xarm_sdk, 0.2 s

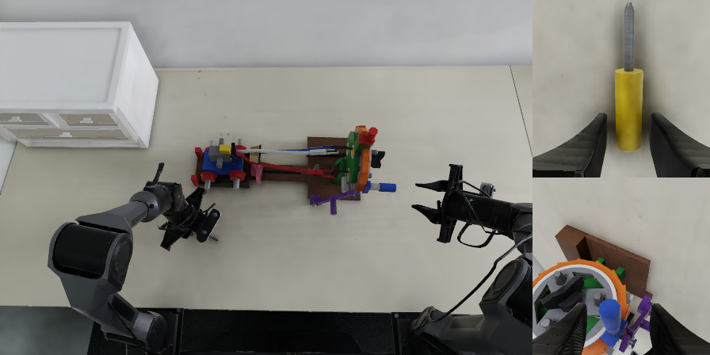R 288 -300 131, 45 59 -67, -86 10 -49, 41. L 243 236 16, -2 -5 -100, -89 46 -1, 28. Camera -11 4 989, 37 5 -93, 2 -100 -4
right.set_servo_cartesian([287.6, -300.3, 130.9, -143.7, 33.9, -74.6])
right.set_gripper_position(357)
left.set_servo_cartesian([242.6, 236.2, 15.6, -179.6, -3.0, -117.7])
left.set_gripper_position(237)

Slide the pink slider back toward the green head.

right.set_servo_cartesian([287.8, -300.5, 130.8, -143.7, 33.9, -74.6])
right.set_gripper_position(361)
left.set_servo_cartesian([243.3, 236.7, 42.3, -179.2, -2.7, -117.8])
left.set_gripper_position(233)
